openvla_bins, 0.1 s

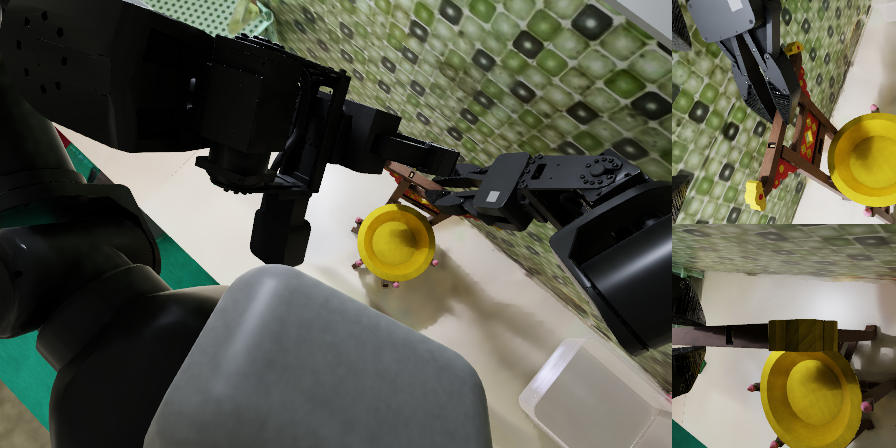R 155 -57 559, -44 -12 89, -51 85 -13, 15. L 96 -96 438, 61 -7 79, -73 -43 53, 92. Camera 851, 0 -15 -99

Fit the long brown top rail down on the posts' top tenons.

128 128 129 128 128 128 0 128 128 128 128 128 128 255
